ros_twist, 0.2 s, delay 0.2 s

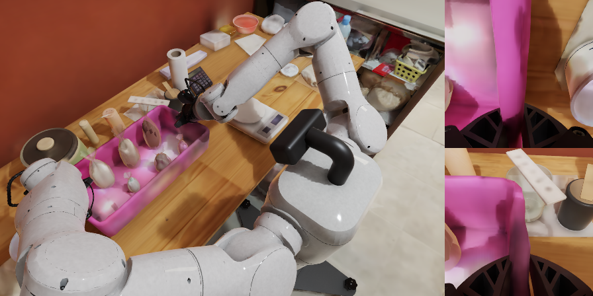R 524 -80 144, 74 7 -67, 10 -100 0, 12. L 515 363 143, 41 4 -91, -9 100 0, 11. Camera -28 321 868, 39 -45 -81, -76 -65 0

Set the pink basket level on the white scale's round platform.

right_twist: {linear: {x: 0.001, y: -0.006, z: 0.004}, angular: {x: 0.00, y: 0.00, z: 0.00}}
right_gripper: {position: 0.000}
left_twist: {linear: {x: -0.002, y: -0.006, z: -0.001}, angular: {x: 0.00, y: 0.00, z: 0.00}}
left_gripper: {position: 0.000}
